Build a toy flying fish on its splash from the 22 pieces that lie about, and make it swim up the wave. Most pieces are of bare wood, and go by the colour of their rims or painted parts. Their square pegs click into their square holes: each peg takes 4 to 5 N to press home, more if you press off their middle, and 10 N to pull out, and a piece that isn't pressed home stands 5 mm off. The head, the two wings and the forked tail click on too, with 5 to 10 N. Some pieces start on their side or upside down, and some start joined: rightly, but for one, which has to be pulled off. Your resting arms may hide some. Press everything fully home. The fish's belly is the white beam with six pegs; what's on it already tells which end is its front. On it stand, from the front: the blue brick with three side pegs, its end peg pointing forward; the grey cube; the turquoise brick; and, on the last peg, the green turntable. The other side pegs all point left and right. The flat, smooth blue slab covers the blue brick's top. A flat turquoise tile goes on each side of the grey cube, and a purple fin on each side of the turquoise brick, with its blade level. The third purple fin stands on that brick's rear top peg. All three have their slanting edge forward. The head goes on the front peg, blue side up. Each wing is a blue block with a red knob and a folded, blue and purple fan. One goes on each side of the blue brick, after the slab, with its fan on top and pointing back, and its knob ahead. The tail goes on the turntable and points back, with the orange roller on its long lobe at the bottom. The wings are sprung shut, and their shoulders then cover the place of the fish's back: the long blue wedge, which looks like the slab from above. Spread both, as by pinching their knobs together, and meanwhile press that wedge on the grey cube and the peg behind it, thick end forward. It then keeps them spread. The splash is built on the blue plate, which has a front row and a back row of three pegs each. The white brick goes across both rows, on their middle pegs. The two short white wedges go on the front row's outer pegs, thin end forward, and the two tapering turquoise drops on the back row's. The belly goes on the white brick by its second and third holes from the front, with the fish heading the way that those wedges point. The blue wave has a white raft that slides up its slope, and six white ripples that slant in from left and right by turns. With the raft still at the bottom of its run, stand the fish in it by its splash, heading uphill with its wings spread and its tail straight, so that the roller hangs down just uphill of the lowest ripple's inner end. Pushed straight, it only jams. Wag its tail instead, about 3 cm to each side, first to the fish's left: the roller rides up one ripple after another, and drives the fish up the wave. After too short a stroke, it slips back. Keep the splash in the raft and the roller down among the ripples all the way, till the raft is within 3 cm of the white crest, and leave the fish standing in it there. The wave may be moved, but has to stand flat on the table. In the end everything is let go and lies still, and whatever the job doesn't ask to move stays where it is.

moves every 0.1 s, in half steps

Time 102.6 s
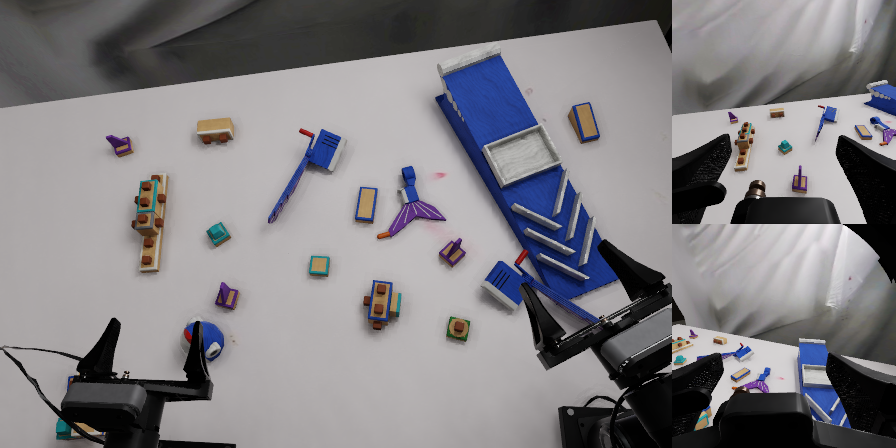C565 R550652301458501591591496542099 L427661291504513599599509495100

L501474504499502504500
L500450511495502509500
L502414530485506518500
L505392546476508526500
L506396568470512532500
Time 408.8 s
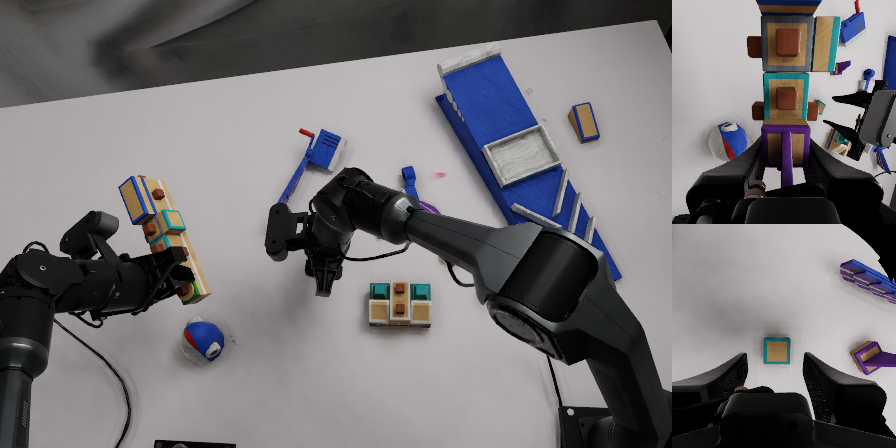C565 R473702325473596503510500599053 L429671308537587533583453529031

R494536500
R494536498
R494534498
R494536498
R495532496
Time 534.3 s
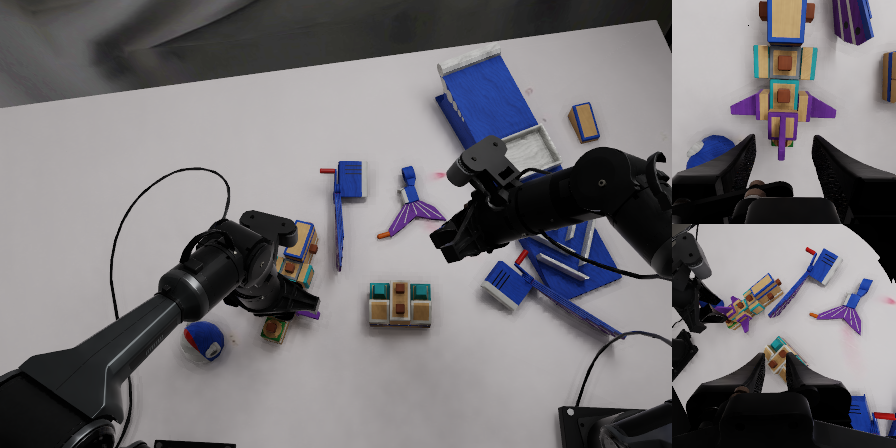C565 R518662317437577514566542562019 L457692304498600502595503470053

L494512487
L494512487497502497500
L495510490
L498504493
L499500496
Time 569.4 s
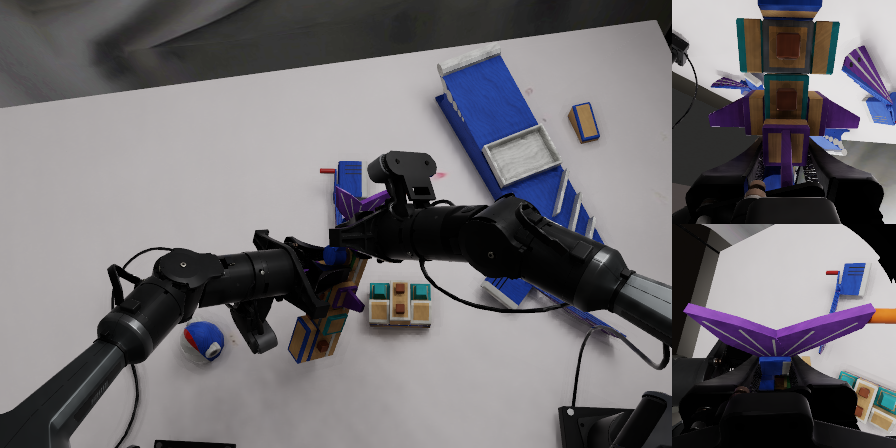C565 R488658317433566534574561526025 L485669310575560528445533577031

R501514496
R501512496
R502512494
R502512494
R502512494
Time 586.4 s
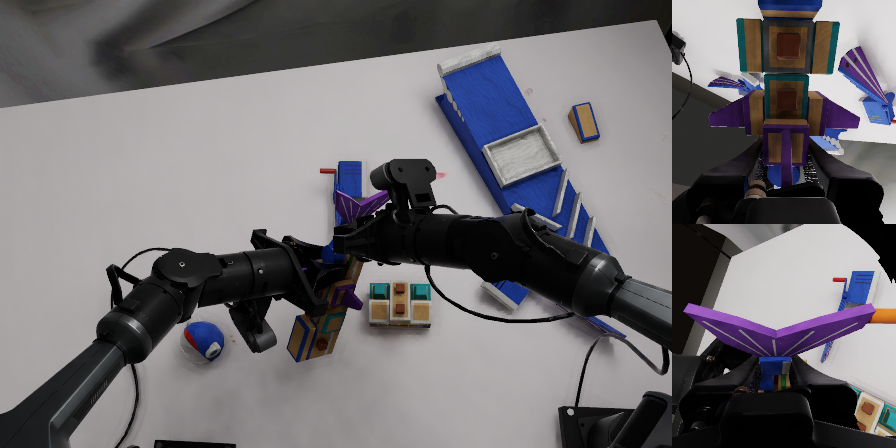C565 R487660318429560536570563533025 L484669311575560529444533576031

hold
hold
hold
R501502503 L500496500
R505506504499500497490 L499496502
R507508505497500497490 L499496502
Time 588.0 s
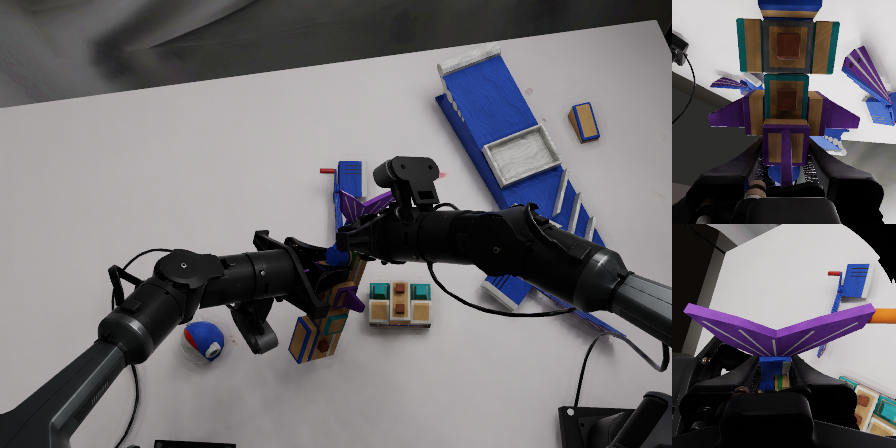C565 R488661318430563534572563530025 L485669310575560528445533577031

R515526512501500490490 L491490507
R515526512501500490490 L491492507
R515526512501500490490 L491490507
R515526512501500490490 L494492506
R515526512501500490490 L494492504
R515526512501500490490 L494492504
R515526512501500490490 L494492506
R515526512501500490490 L494492506
R515526512501500490490 L494492506
R515526512501500490490 L494492506
R515526512501500490490 L494492506
R515524512501500492490 L494492504
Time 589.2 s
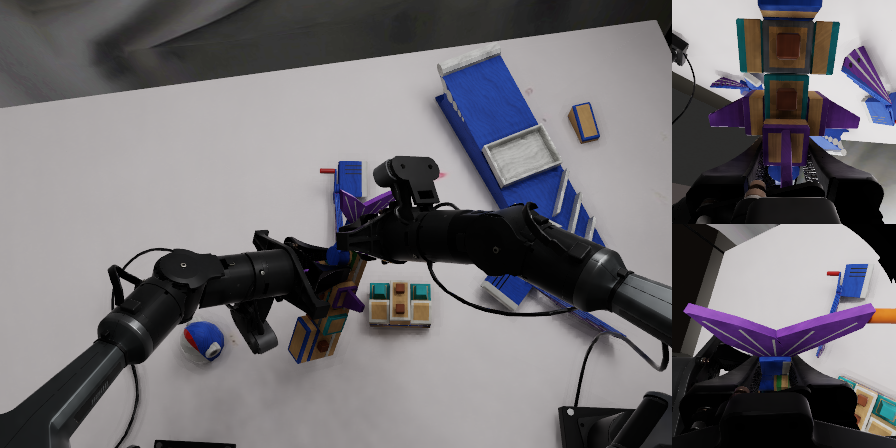C565 R489661318431564534572563530025 L485669310575560528445533577031

R513524511501500492490 L494492504
R514526509501500492490 L496494505
R514526509501500492490 L497494503
R514526509501500492490 L497496503
R514526509501500492490 L497496503
R514526509501500492490 L497494503
R514526509501500492490 L497496503
R514526509501500492490 L497496503
R514526509501500492490 L497496503
R514526509501500492490 L497496503
R514526509501500492490 L497496503
R508520507501500492490 L499498504
R503512503502500494490 L501502503
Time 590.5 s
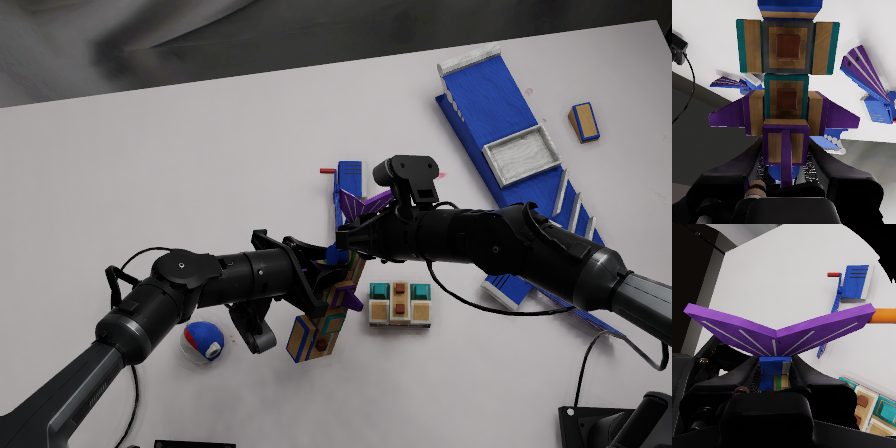C565 R488661319431563534572563530025 L484668310575560529445533577031

R498506499 L504506501
R492500497501500498490 L506508500497500501490
R494502498500500500517 L504508499
R496504499498500499517 L504508499
R496504499498500499513 L504508501
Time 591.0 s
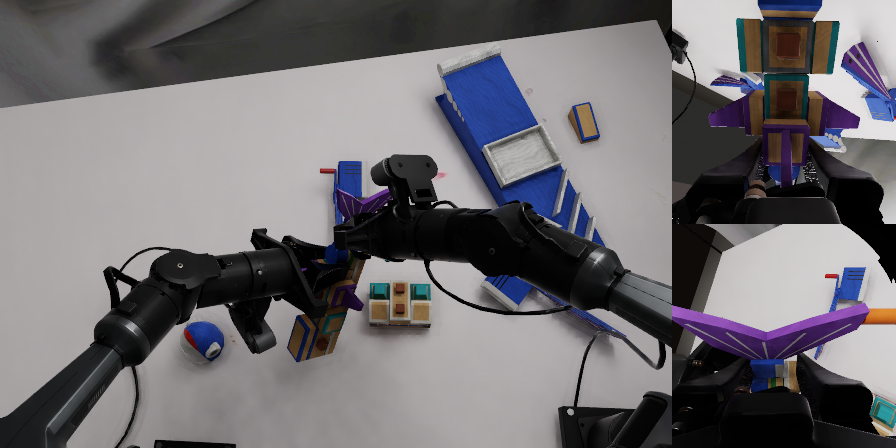C565 R488661319432565535573561530040 L484667310575559529445533577031

R494500494 L504512501
R492498493 L504514501
R492498493 L504514501
R492496493 L504514501
R505484485 L504514501
R521470478 L501512503
R533460471 L501512503
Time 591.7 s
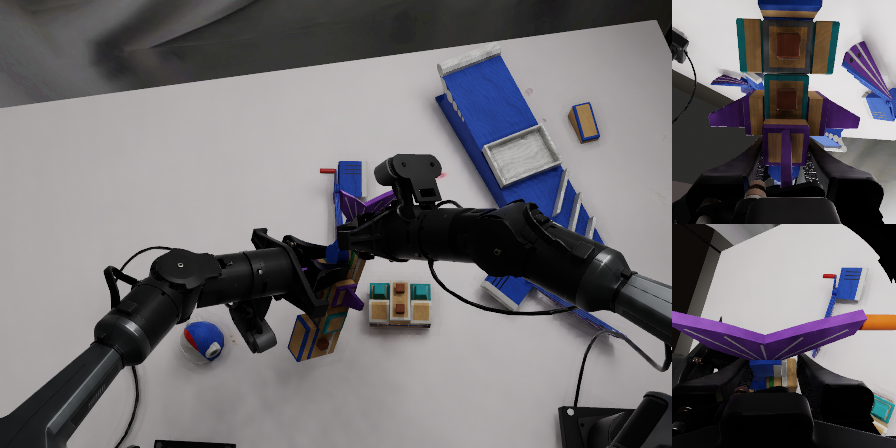C565 R490660318433565535574560530041 L485667311576559529445533577031

R538452469 L499512502
R541476474499496496500 L499512502
R541502480500492487500 L499514502
R552530484502486477539 L499514502
R566548487502482469539 L497512503
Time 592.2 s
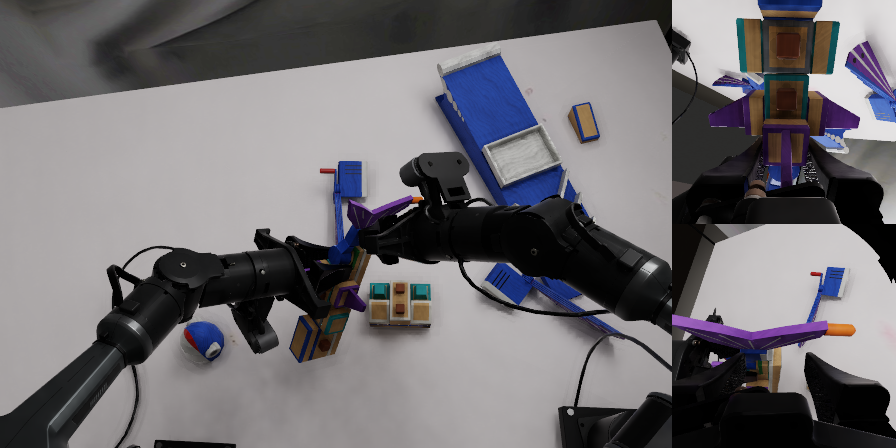C565 R498658316435569533576556533056 L485667310576559528446533577031

R552542484503482473524 L497510503
R547538481503480473500 L497510503
R551538482504480472500 L497510503
R545530482504482476500 L497510503
R548534483504480476500 L495510502504502506490
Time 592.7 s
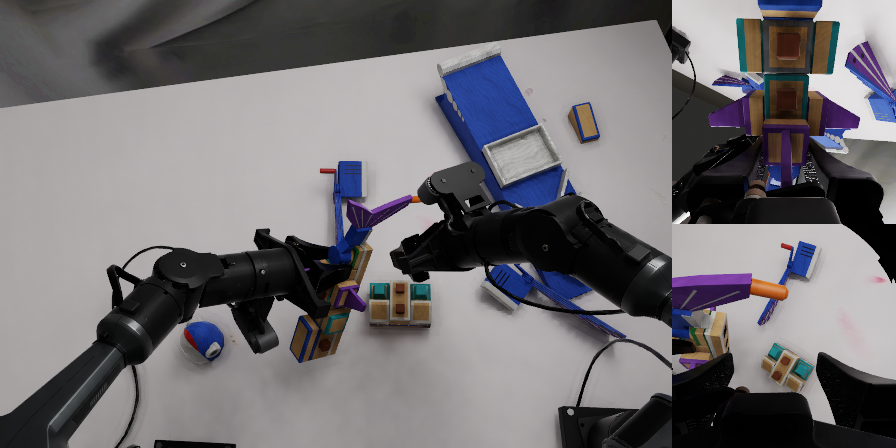C565 R512670315449582527582536544080 L485668310576559528445533577031

R553538483504480472500 L495508502509508510490
R544532484502482475500 L495508502509510512490
R548536485503482473500 L493504502514516515490
R554542485504480472500 L493502502519522519490
R545536486502484475500 L494502500517522519490
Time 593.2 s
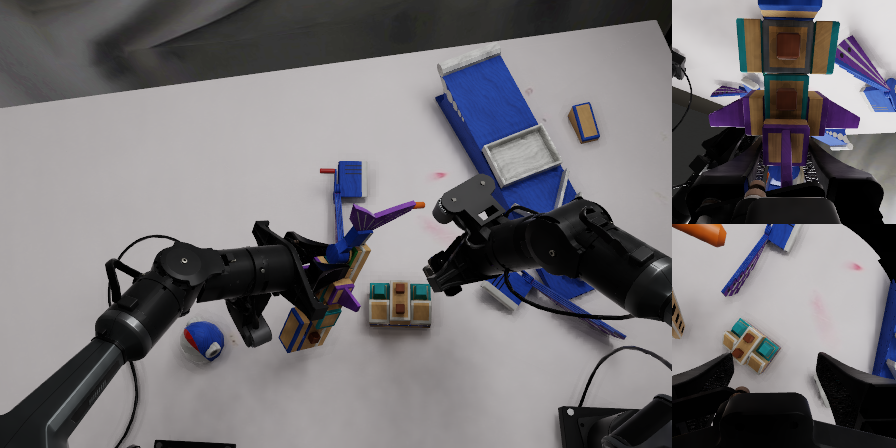C565 R524678314463590524582518555080 L484667311573563528450522584031

R548540485503482473500 L494502498519526519490
R551544486502482471500 L494502498520528522490
R544538488502484475500 L494502498517524519490
R548540489502484475500 L494502498519524519490
R552546491502482471500 L494502498520528522490
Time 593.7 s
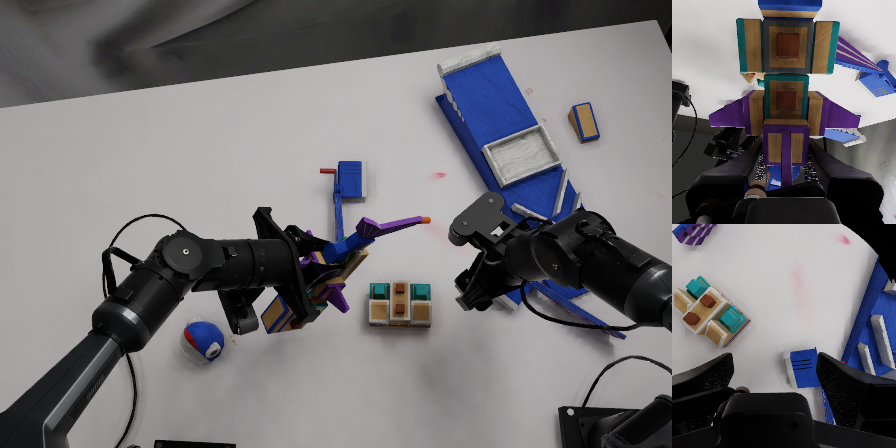C565 R534686312477595523578504563080 L483667311569567525459508591031

R542540494502484475500 L494504498517524519490
R544542494505482474500 L494502498519526519490
R546542497505482474500 L497504497521528520490
R541538498504484476500 L497502497519526519490
R535532497505488480500 L497502497520530522490
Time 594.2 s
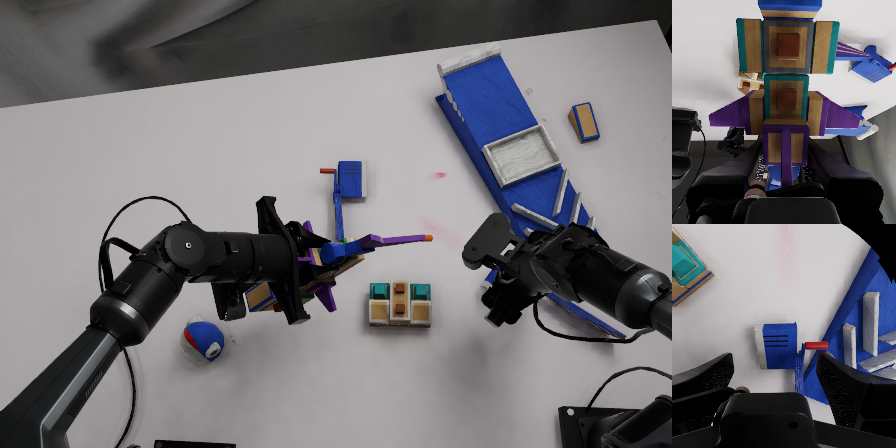C565 R547696311496597522567486573080 L481666312564573523475491596031

R529528497503490484500 L496502499523534525490
R515518499503494491500 L496504499519528519490
R503508499 L496502499521528520490
R494502500 L494502498522532522490
R492500499 L494500500527538526490
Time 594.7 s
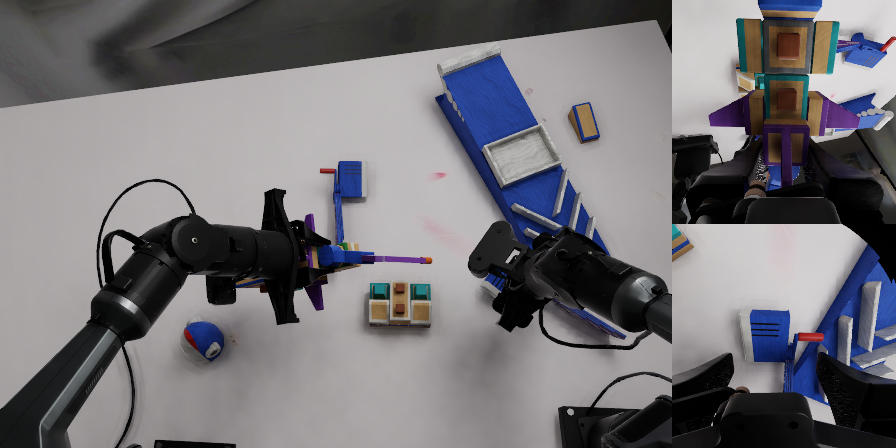C565 R550698311502597524563481575080 L481665312559577522492478597031

R490500499 L493500502529540527490
R491500497 L493500502529540527490
R491500497 L493500502528540529490
R491500497 L493498502528542529490
R491500497 L492498504530542530490
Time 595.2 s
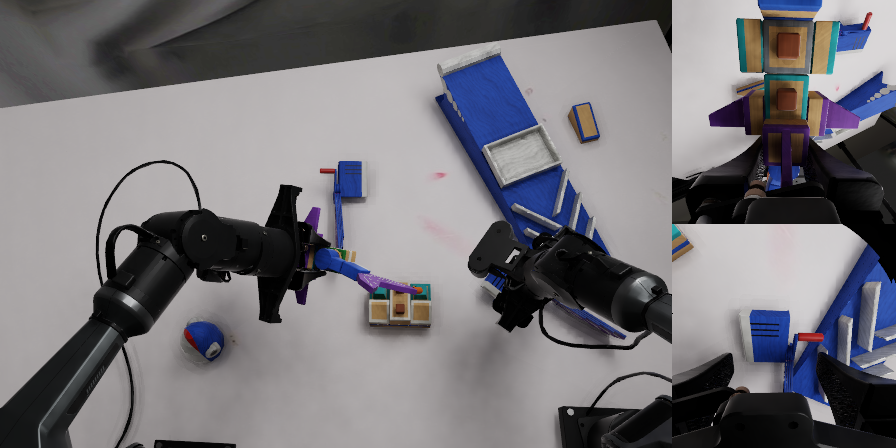C565 R550699311501597524563481575080 L479664311550584521524463590031

R491500497 L492498506531542528490
R492500497 L492498506529542527490
R494500500 L492498506528542529490
L492496506528544529490
L492496506528544529490
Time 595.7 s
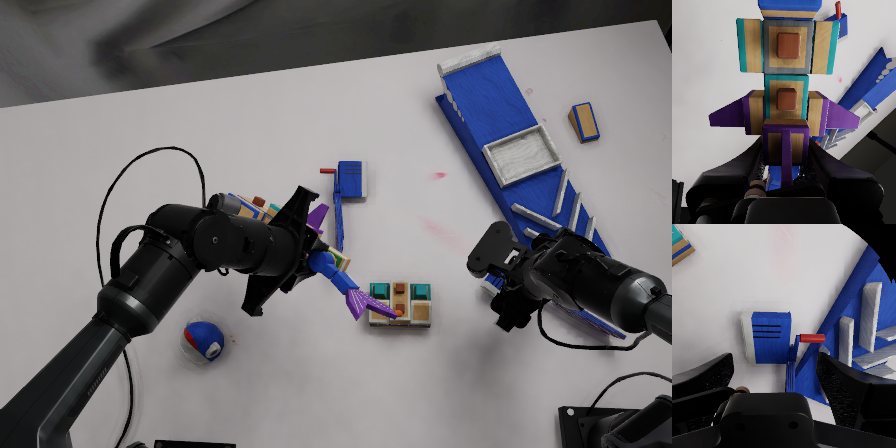C565 R550699311501597524563481575080 L477663311542588523553456573031

L491496507528544529490
L491496507530544530490
L491496507530544530490
L493494508530544530490
L493492508529544527490
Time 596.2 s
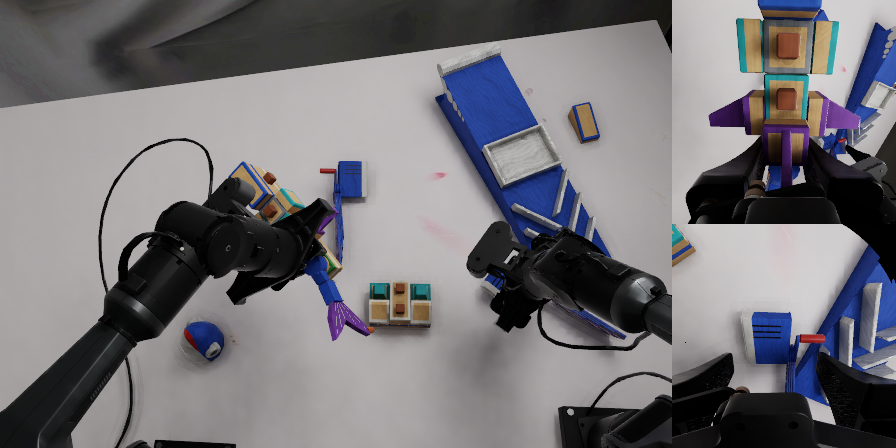C565 R550699311501597524563481575080 L476663311533591527577458549031

L495490509523532519490
L497492508515520512490
L499492508511510506490
L500492506509508503490
L502492507509508503490
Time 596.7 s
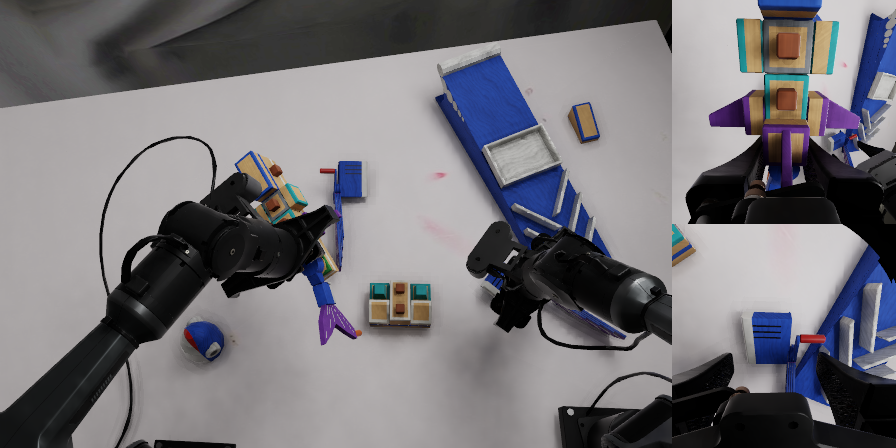C565 R550699311501597524563481575080 L475663312530591528583461540031

L502492507509508503490
L502492507509506503490
L502492507508506503490
L502492507508506501490
L502492507508506501490
L502492507508506501490
L499492508508506501490
L499492508508506503490
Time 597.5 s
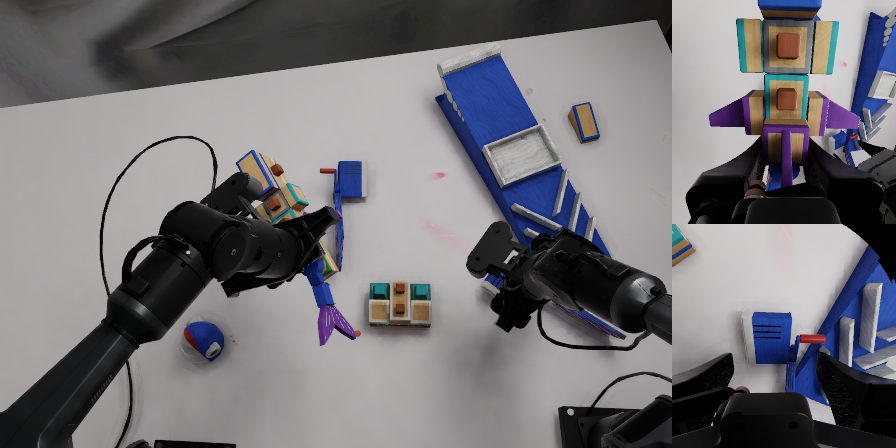C565 R550699311501597524563481575080 L475662312530591528583461539031

L497490508516516510490
L495488509521528518490
L495486509526538524490
L493484508527542524490
L493484508529542527490
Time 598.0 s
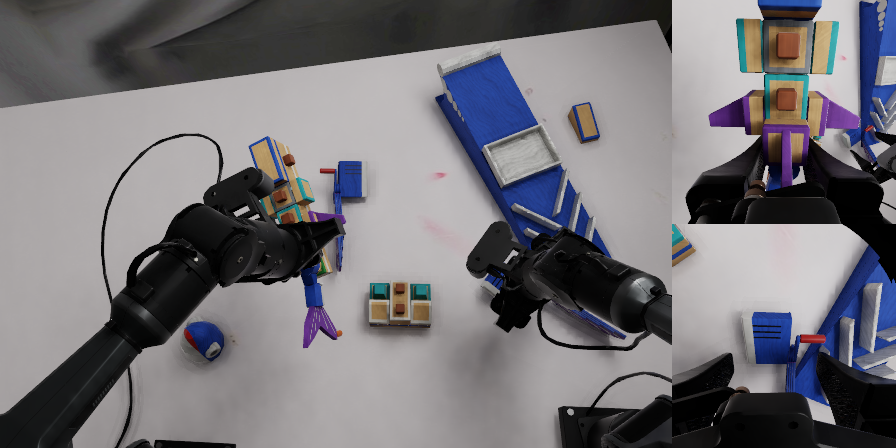C565 R550699311501597524563481575080 L474662312525591532593468519031

L491482507529542527490
L492484506529540527490
L492484506526540528490
L492486506526540528490
L492488506526542528490
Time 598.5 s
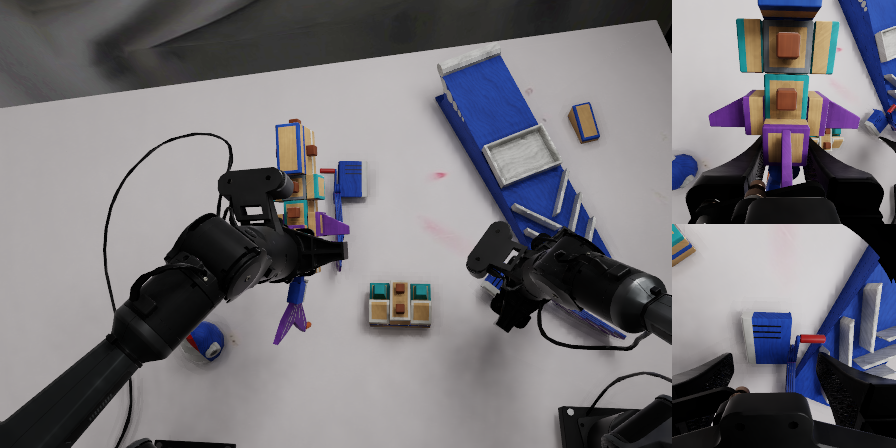C565 R550699311501597524563481575080 L473660313518590540598485489031

L490488505525542530490
L491488507525542530490
L493486508526540528490
L493486508526540528490
L493484508526540528490
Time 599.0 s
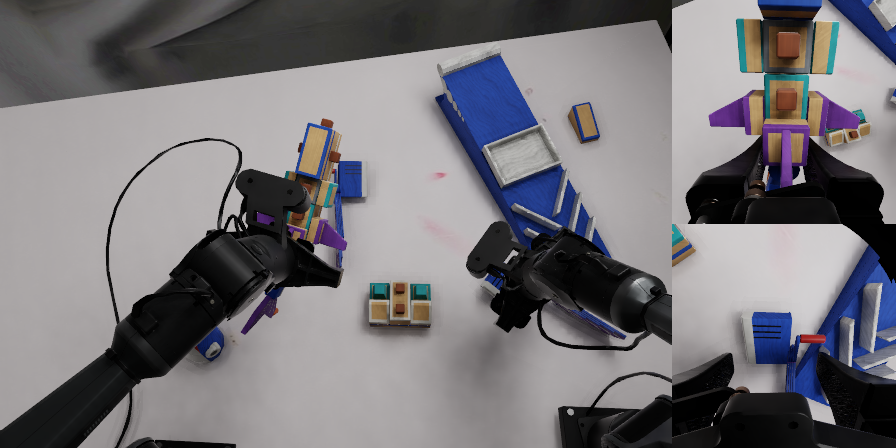C565 R550699311501597524563481575080 L470659313512587547593507463031

L495484509528540529490
L497484509528540529490
L497484509528540529490
L497482508526540528490
L499482508525540530490
